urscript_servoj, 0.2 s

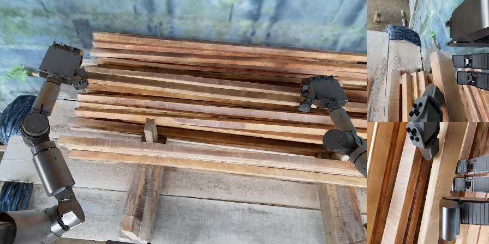R joints -54 84 -135 37 61 22 149, 718 -351 162, 8 17 -98, -94 33 -2, 32, tips -58 -68 134, -65 -108 131, -40 -121 127, -6 -90 64. L joints -104 -87 -126 92 -62 -38 -94, 632 508 302, 9 13 -99, 89 44 14, 29, tips -56 90 121, -62 129 122, -34 141 123, -11 105 32. Camera 48 53 1041, 51 6 -86, 12 -99 0
servoj([-0.9438, 1.4630, -2.3517, 0.6463, 1.0626, 0.3910, 2.6026]) # right
rq_move(189) # right
set_thumb([-0.058, -0.068, 0.134]) # right
set_index([-0.065, -0.108, 0.131]) # right
set_middle([-0.040, -0.121, 0.127]) # right
set_ring([-0.006, -0.090, 0.064]) # right
servoj([-1.8080, -1.5246, -2.1957, 1.6087, -1.0816, -0.6559, -1.6414]) # left
rq_move(198) # left
set_thumb([-0.056, 0.090, 0.121]) # left
set_index([-0.062, 0.129, 0.122]) # left
set_middle([-0.034, 0.141, 0.123]) # left
set_ring([-0.011, 0.105, 0.032]) # left

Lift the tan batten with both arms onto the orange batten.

servoj([-0.9597, 1.4498, -2.3143, 0.7182, 1.1362, 0.3488, 2.4964]) # right
rq_move(255) # right
set_thumb([-0.058, -0.068, 0.135]) # right
set_index([-0.066, -0.108, 0.131]) # right
servoj([-1.8029, -1.5248, -2.2002, 1.6160, -1.0827, -0.6603, -1.6437]) # left
rq_move(255) # left
set_thumb([-0.056, 0.089, 0.121]) # left
set_middle([-0.034, 0.142, 0.124]) # left
